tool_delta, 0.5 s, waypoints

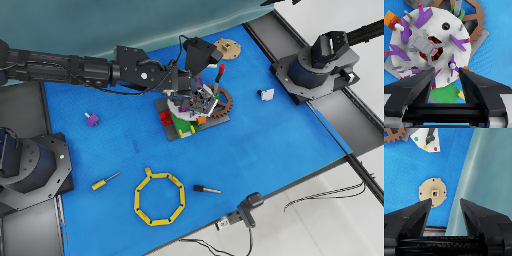R 194 348 588, -57 81 13, -58 -51 64, 39. L 17 503 349, 26 88 41, 84 0 -54, 31. Camera 646, 2 89 46, 100 -2 0

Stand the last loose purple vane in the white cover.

R500500500500500500501 L488350523528465451501
